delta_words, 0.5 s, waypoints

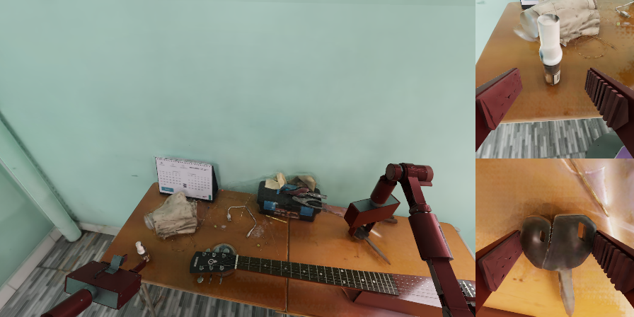R 460 751 486, 1 100 -1, 97 -1 25, 65. L -329 705 343, 21 60 78, 97 0 -25, 60. Base. Camera 781, 0 64 77, 100 0 0

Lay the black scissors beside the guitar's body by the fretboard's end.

R right 20 up 1 near 23 ccw 7 tipleft 1 close 6 L right 0 tipnear 1 close 1 B500500503
